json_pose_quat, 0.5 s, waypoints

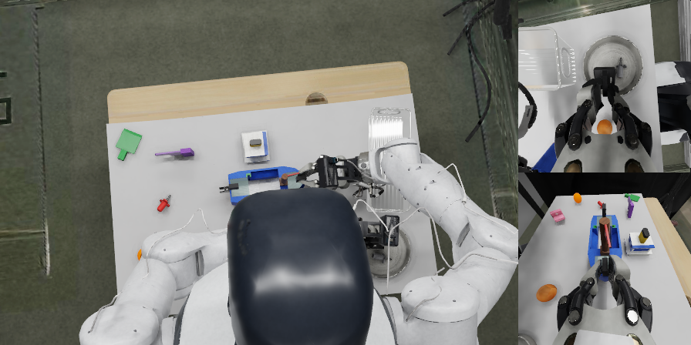R 322 -94 98, -1 94 -35, 100 1 0, 11. L 161 -240 73, -8 -59 -80, -99 14 0, 8. Camera 93 29 1625, 16 -1 -99, -9 -100 0
{"right": {"position": [0.322, -0.094, 0.098], "rotation": [0.404, -0.579, -0.584, -0.400], "gripper": 0.011}, "left": {"position": [0.161, -0.240, 0.073], "rotation": [0.238, 0.622, -0.717, 0.206], "gripper": 0.008}}

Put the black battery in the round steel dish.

{"right": {"rotation": [0.404, -0.580, -0.584, -0.400], "gripper": 0.000}, "left": {"position": [0.159, -0.249, 0.053], "rotation": [0.237, 0.624, -0.715, 0.207], "gripper": 0.000}}
